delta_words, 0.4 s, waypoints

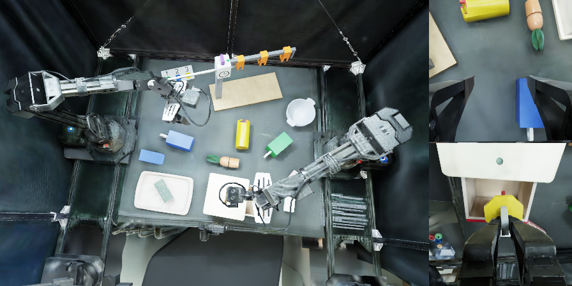R 159 898 54, 2 100 2, 7 -3 100, 8. L -84 873 354, 51 84 -18, -30 -2 -95, 60. Camera 1054, 0 96 27, 100 0 0

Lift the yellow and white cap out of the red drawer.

R left 76 up 19 away 22 tipaway 2 ccw 1 tipright 2 close 8 L right 45 down 122 near 108 tipaway 9 ccw 5 tipright 11 open 1
